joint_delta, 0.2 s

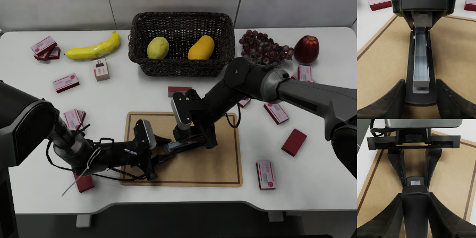R joints 32 113 -70 43 52 -104, 273 -6 90, -18 55 -82, 95 32 1, 29. L joints -24 123 -31 44 -57 6, 263 29 13, 28 -82 -50, -95 -32 -2, 34. Camera 2 -2 699, 45 1 -89, 1 -100 -1

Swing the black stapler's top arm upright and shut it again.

R529548512578450445497 L495495494508521487487
